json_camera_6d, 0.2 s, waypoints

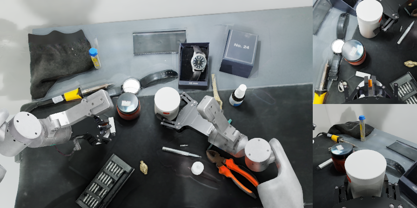R 34 7 1071, -80 -45 40, 57 -78 25, 64. L -126 52 1006, 57 -4 82, 44 86 -26, 7. Camera 1066, 0 -31 -95
{"right": {"position": [0.034, 0.007, 1.071], "rotation": [-0.202, -0.431, -0.880, 0.567, -0.784, 0.253], "gripper": 0.064}, "left": {"position": [-0.126, 0.052, 1.006], "rotation": [0.696, -0.514, -0.501, 0.443, 0.857, -0.264], "gripper": 0.007}}

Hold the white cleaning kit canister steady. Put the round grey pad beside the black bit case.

{"right": {"position": [0.034, 0.007, 1.071], "rotation": [-0.201, -0.429, -0.881, 0.566, -0.785, 0.253], "gripper": 0.050}, "left": {"position": [-0.170, 0.089, 1.021], "rotation": [0.635, -0.679, -0.368, 0.644, 0.729, -0.234], "gripper": 0.000}}
